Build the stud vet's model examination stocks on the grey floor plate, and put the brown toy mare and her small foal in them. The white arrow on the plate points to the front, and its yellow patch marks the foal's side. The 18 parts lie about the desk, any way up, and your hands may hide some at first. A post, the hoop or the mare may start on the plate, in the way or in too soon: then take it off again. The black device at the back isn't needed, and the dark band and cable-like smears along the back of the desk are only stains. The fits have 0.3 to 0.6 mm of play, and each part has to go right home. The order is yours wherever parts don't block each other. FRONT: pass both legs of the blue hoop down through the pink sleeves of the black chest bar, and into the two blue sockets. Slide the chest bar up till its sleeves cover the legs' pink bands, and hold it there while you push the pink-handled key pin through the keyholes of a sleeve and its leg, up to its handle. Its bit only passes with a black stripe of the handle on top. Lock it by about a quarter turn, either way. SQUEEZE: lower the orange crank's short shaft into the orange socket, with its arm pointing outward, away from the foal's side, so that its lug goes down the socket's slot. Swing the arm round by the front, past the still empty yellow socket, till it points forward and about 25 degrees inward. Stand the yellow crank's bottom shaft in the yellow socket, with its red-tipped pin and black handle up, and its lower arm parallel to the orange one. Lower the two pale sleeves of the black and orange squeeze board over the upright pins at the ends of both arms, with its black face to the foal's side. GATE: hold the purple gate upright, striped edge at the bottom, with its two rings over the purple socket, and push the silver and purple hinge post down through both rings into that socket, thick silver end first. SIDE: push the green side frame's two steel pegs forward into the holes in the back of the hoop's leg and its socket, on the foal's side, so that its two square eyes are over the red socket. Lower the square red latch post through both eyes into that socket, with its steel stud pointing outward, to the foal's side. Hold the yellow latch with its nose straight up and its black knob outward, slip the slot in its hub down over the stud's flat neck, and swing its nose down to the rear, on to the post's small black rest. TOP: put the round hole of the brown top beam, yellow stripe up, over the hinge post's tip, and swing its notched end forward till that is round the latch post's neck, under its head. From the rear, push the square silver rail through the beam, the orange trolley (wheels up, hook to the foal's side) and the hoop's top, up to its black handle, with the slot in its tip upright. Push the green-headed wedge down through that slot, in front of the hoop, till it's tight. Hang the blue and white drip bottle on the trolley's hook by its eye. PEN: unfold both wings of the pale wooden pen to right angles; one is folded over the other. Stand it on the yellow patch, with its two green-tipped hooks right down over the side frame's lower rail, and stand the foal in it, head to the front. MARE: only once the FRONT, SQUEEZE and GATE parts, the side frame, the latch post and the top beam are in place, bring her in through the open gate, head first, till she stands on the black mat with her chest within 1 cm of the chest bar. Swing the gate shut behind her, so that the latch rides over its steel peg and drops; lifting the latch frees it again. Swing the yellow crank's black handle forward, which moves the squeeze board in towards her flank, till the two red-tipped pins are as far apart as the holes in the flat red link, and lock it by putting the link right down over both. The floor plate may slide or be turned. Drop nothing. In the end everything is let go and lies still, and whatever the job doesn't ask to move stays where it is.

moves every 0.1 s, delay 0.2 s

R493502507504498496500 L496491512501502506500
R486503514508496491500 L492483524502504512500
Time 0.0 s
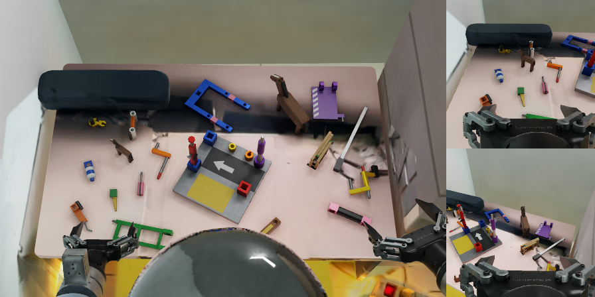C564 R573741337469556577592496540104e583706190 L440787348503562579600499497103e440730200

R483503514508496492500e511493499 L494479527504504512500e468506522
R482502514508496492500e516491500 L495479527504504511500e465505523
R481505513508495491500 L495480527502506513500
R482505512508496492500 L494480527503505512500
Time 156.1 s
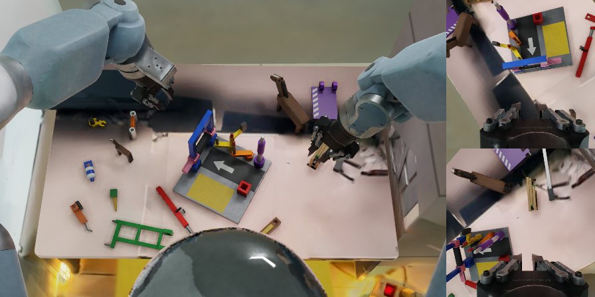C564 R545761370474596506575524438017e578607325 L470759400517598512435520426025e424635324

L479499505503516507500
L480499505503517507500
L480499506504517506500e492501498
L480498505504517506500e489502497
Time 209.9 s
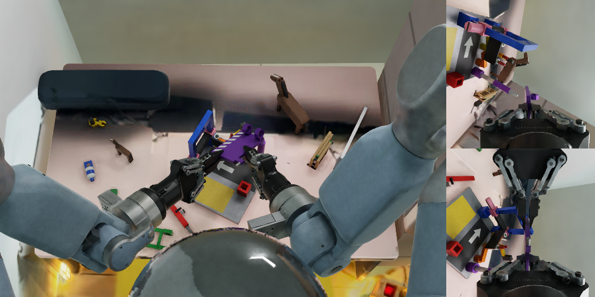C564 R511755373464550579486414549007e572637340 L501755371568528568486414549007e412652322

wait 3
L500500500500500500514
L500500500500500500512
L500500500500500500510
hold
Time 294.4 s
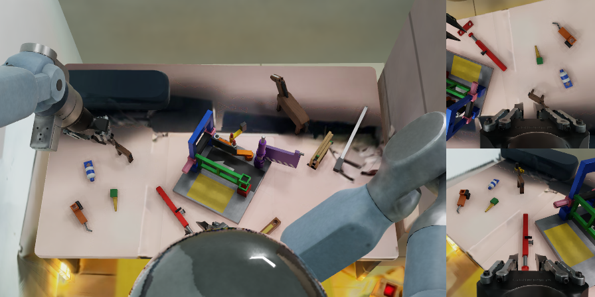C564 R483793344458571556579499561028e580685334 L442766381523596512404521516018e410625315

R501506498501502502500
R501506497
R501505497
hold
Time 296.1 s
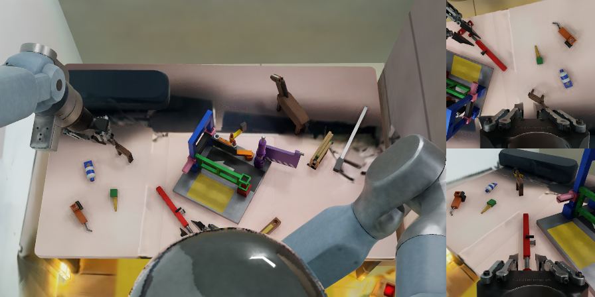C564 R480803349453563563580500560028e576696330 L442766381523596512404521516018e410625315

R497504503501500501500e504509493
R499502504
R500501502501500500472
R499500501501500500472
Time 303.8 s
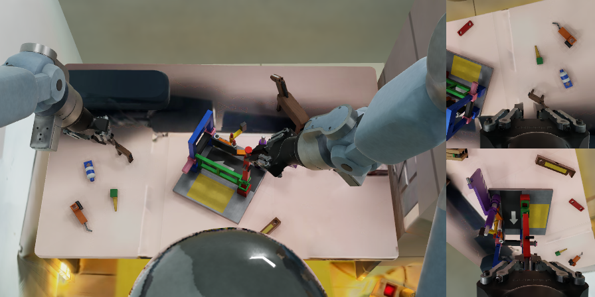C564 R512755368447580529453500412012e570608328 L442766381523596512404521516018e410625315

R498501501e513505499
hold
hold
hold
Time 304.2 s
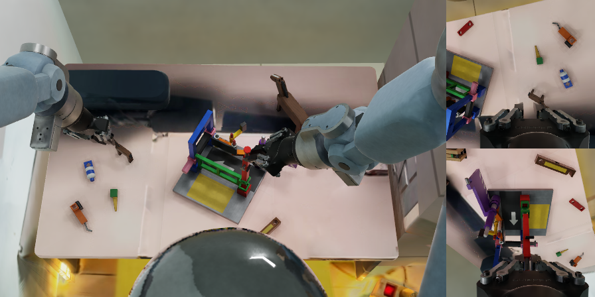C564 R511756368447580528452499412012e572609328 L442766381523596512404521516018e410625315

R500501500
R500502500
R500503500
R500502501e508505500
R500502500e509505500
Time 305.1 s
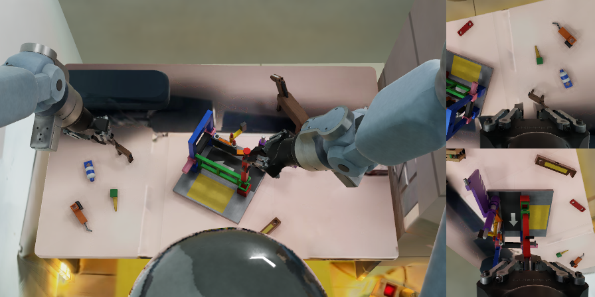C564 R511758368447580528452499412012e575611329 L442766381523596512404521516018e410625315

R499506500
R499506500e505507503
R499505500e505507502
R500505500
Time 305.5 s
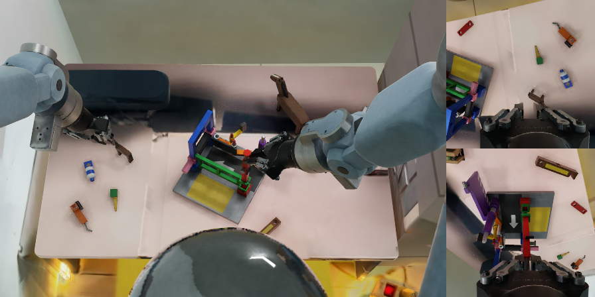C564 R511760368447580528452500412012e575613330 L442766381523596512404521516018e410625315

R500505500
R500506500
R499506501
R499506500
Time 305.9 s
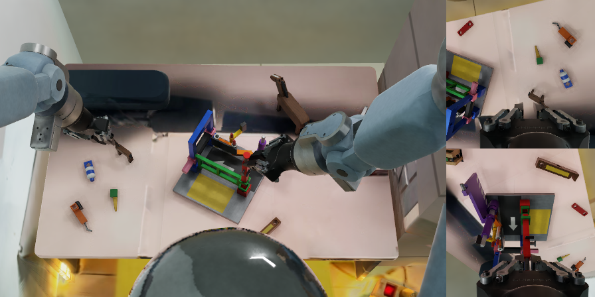C564 R512762368447580528452499412012e576616331 L442766381523596512404521516018e410625315

R499505500
R499505500
R499506500
R499506500
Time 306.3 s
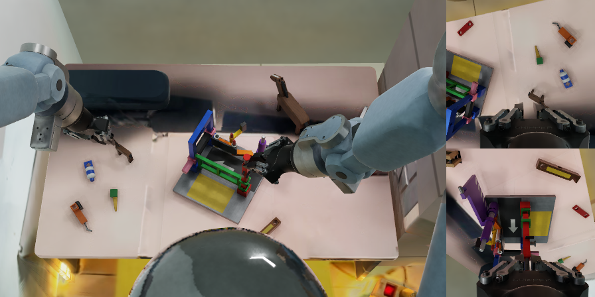C564 R512765368447580528452499412012e575618332 L442766381523596512404521516018e410625315

R500506500e504507502
R500506500e504507502
R500504500
R499504500
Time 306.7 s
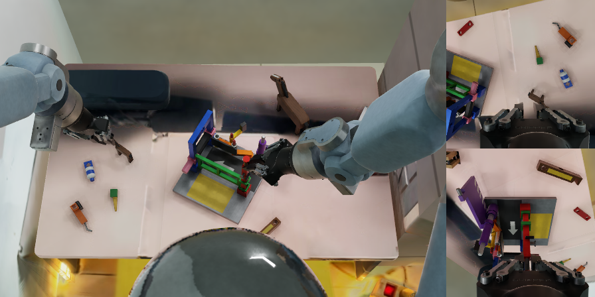C564 R512767368447580528452499412012e576620333 L442766381523596512404521516018e410625315

R499505501
R500506500
R499506500
R499506500
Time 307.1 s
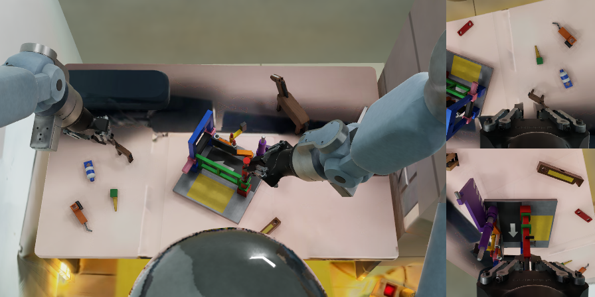C564 R512769369447580528452499412012e576622334 L442766381523596512404521516018e410625315

R500506500
R500506500
R499507500
R499507500e504508502
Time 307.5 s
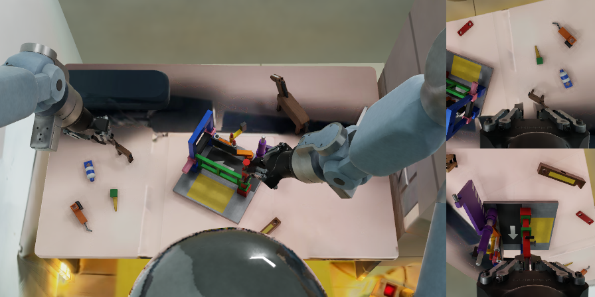C564 R512772369447580528452499412012e576624335 L442766381523596512404521516018e410625315

R500506500e505507501
R500506500
R500506500
R500503500
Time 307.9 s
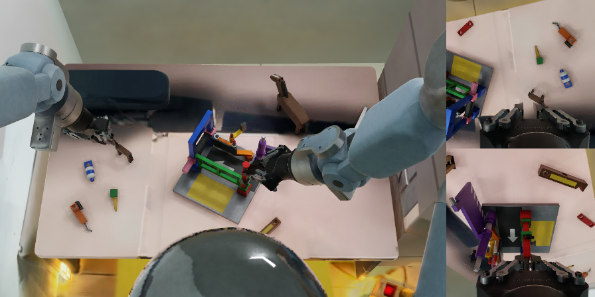C564 R512774369447580528452499412012e576627336 L442766381523596512404521516018e410625315

R500500500
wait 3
R500500500500500500514 L493509511502495502508
R500500500500500500512 L486517522504491504508
R500500500500500500510 L485520523504491505506
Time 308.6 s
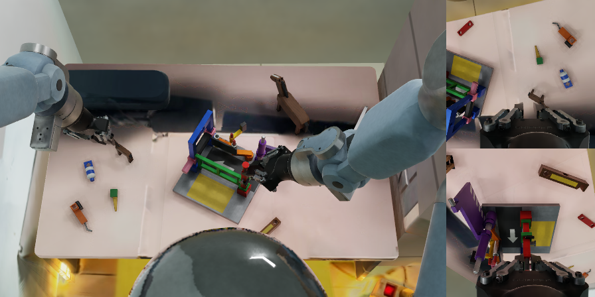C564 R512774369447580528452499412013e577627336 L441767383522597514403520514020e411626316

R506492497 L485519524504490505500
R511483493 L485520526505490505500
R514481491 L487519524504491505500
R508479493495501500515 L487519523504491505500
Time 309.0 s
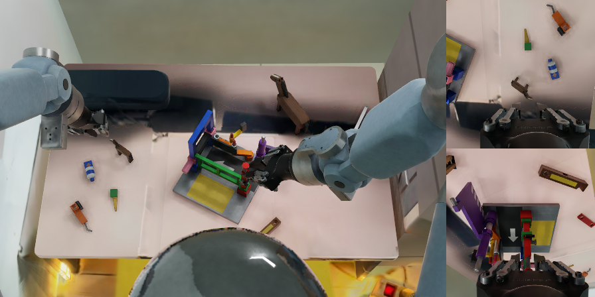C564 R514771368447580529452500412023e578624334 L434775392512597522401512500025e413632319

R504476495491501499515 L486519527505490505500
R501475501492501500510 L486519524505491504500
R497474502490501500500 L486519525505491504500
R496474503488502499500 L484520526505489505500
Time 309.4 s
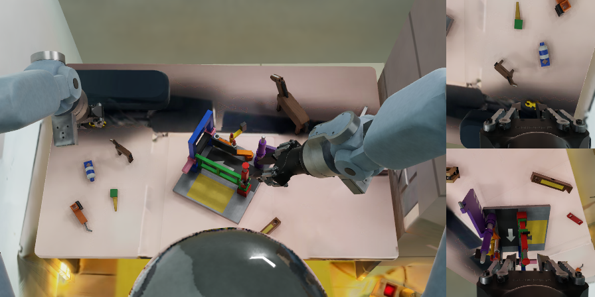C564 R516763365448583521451491413037e581616329 L428783402502596529401505488025e417641323

R493473507490502499500 L487519525504490505500
R493471506487502499500 L494511514502495502500e498520501
R493466505483502499500 L498502506e491509498
R494465509483504499500 L498499501
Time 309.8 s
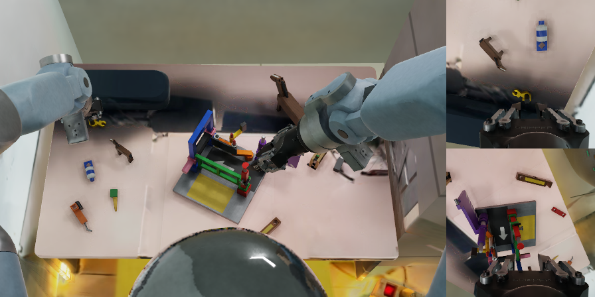C564 R515753364451587505448475418037e579609326 L423790409492594533403500476025e420650325

R496470508483505499500
R502482504484507498500
R506492504486510498500
R512507497486513497500
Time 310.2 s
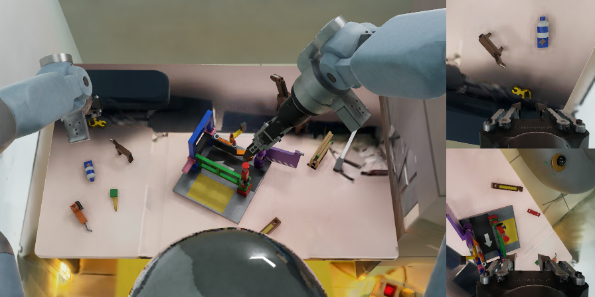C564 R513742366453587486441457432037e575607326 L422789410492594533403501476025e418651325

R517517495487514496500 Le493504498
R520525492489515496500 Le492504497
R521529492490516496500 L502501500
R520528489490517496500e492510508 L502501500
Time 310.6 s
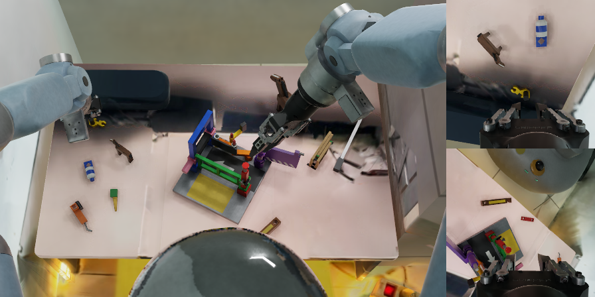C564 R519748364453586479425449457037e574611329 L422789410492594533403501475025e417652324

R516526490491518496500e490509508
R511522490492517497500
R506520489492517498500
R500515490493518499500
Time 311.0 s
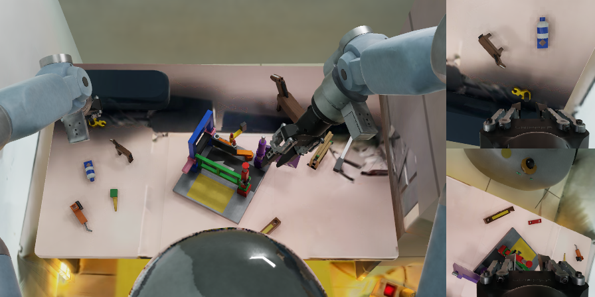C564 R524757362452586481416449481037e573614331 L422790410492594533403501475025e416653324

R496512490494519500500
R492509490494519501500 Le494503498
R491508489494518501500 Le494503498
R491507490495518500500e512502497
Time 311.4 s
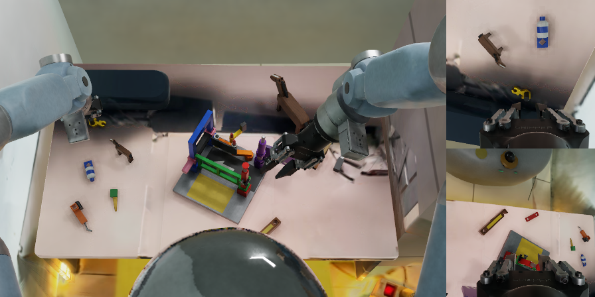C564 R522761359447584488415448510037e574616332 L422790410492594533403500476025e416653324

R490507490495519500500e514502497
R491502492497511502500
R492503492497508501500
R493504496497512501500
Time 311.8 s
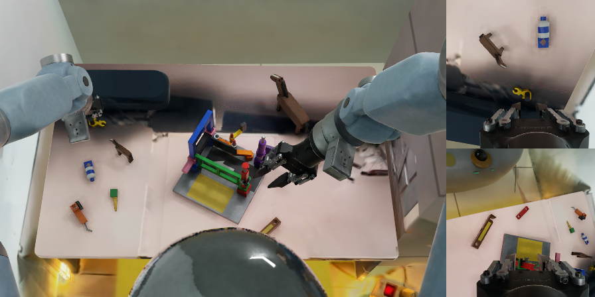C564 R519764356445583496420449532037e576616331 L423790410492594533403501476025e415653324

R492504493497511501500
R495502494498506500500
R496502495498505500500
R495502497498507501500 Le495503498
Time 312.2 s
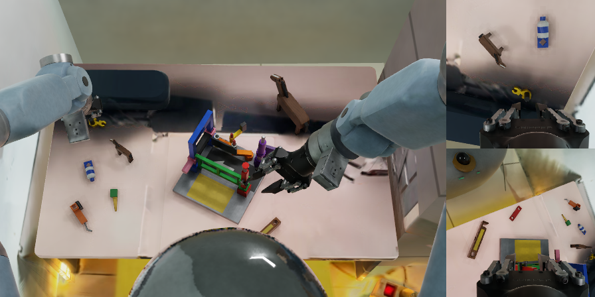C564 R516765355444583501426450546037e577617331 L422790410492594533403501475025e414654323

R494503495498508501500 Le494503498
R495504494498508500500
R495503494498506500500
R497501496498503500500
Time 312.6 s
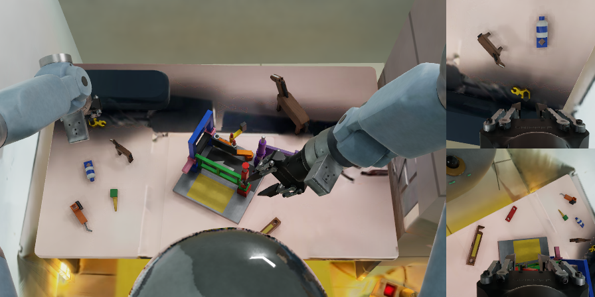C564 R515766355444583506432450554037e577617331 L422790410492594533403501475025e413654323

R499500498
hold
hold
hold
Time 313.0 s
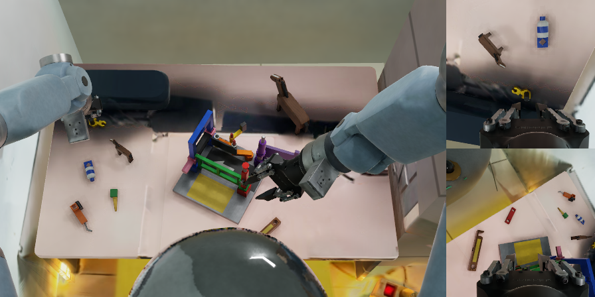C564 R514766354444583506433451556037e577617331 L422790410492594533403501475025e414655323

L500508503
L499515506
L500515505
L500511505
L500509505
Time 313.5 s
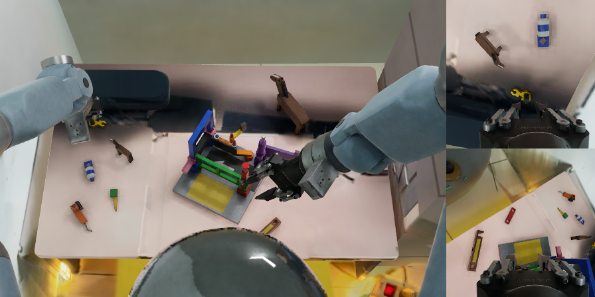C564 R514766354444583506433451556037e577617331 L422794411492594533403500475025e415659324

L501509504
L501508504
L501507504
L501506503
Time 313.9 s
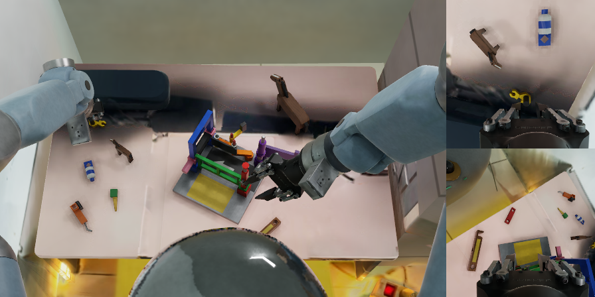C564 R514766354444583506433451556037e577617331 L421798412492594533403500475025e417663324

L501505503e498509498
L501504502e497508498
L500503501
L499501501500500500474
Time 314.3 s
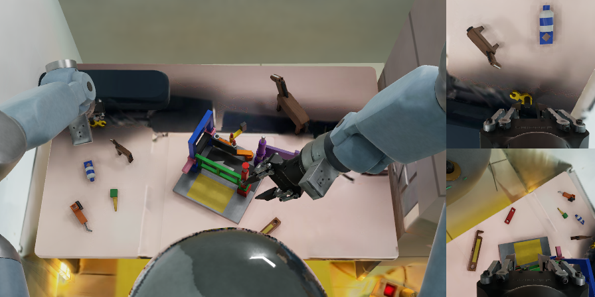C564 R514766354444583506433451556037e577617331 L422800413492594533403501476025e417666324

L500500501500500500474
L502500501501500500484
L502500500500500500490
L502501499500500500490
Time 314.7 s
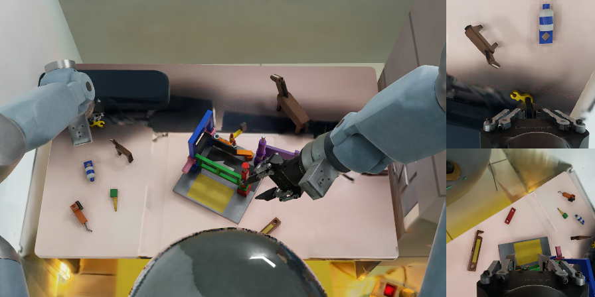C564 R514766354444583506433451556037e577617331 L421800414492594534403500475010e417666324

L502500500500500500490
L502500499
L502501499
L502500499
L502500500
L502500500
L502500500
L502500500
L502500500
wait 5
L501486499
L501471499
L509466494503506503490
L519471486506511506490
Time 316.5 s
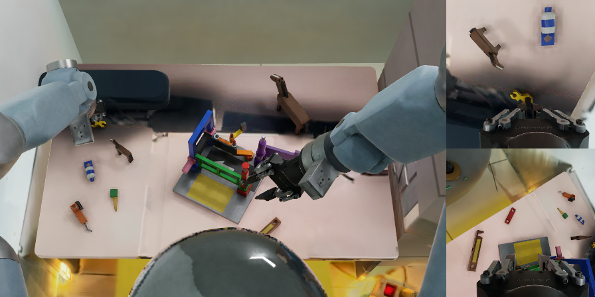C564 R514766354444583506433451556037e577617331 L422795413492594533403500475010e416662324

L528481475505513507490
L527484474505513507490
L520488480503510505490
L519488479503510505490
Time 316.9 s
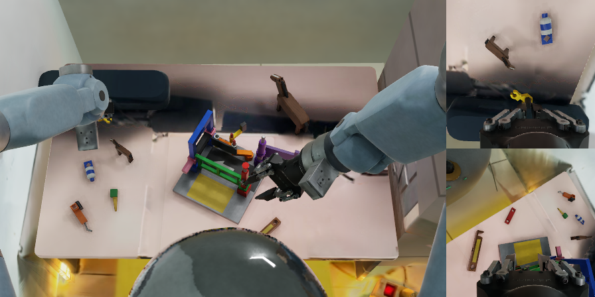C564 R514766354444583506433451556037e577617331 L431785408489589544401492491010e413649323

L521484480506512507490e498483497
L522488481504511505490e499487498
L523489480504510505490
L522485481506512507490
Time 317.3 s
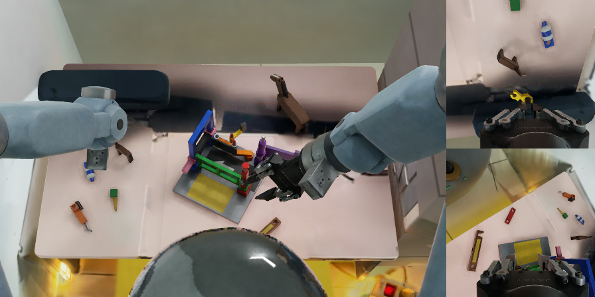C564 R514766354444583506433451556037e577617331 L440780401489586550401484506010e414642322

L522490481504511505490
L520493480504510505490
L522492479506512507490
L520496481504510505490e503500501
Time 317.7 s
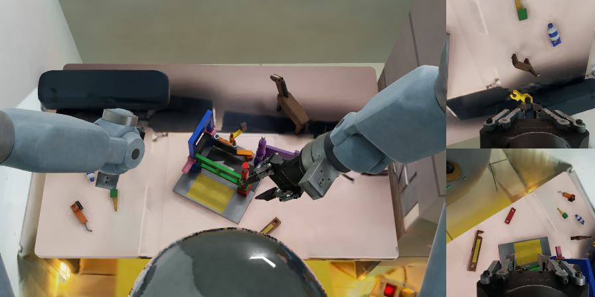C564 R514766354444583506433451556037e577617331 L448775396490580559405474518010e417638322

L519499481504510506490e501506502
L523499479506512507490
L523502480503510504490
L519503480503510505490
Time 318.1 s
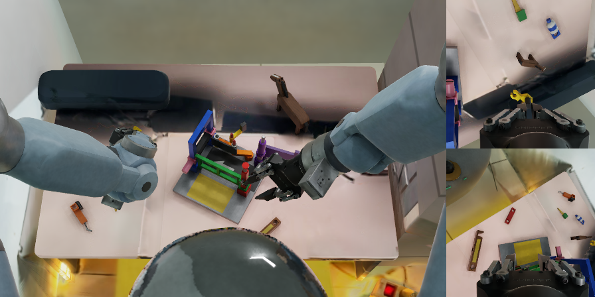C564 R514766354444583506433451556037e577617331 L458772389492574567412463531010e420638324

L521500481506512507490e507514504
L520503480503510505490e497517502
L519504480503509504490
L525500480507512506490
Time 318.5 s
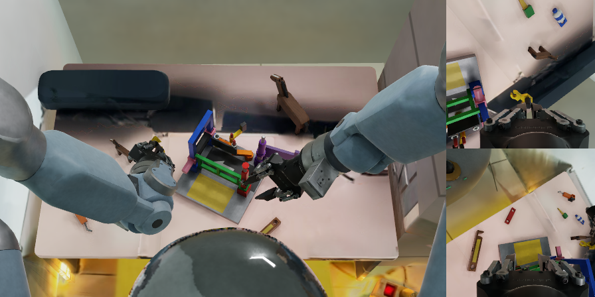C564 R514766354444583506433451556037e577617331 L466773382497570571421454542010e425642326

L520503481504510505490e501517502
L516504482504510504490e491520500
L518500483507513504490
L524503477507517504490
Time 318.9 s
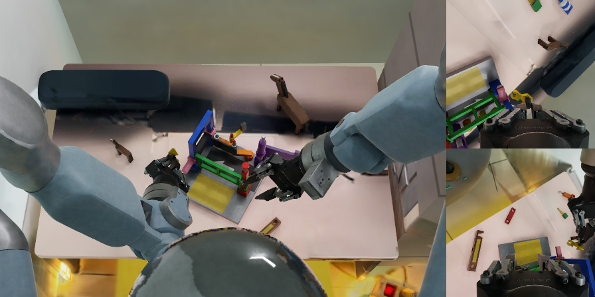C564 R514766354444583506433451556037e577617331 L475772378503563577432444548010e427647328

L519503480507516504490e496520500
L516503482508516504490e487523498
L515503482508515502490
L515503482508516503490
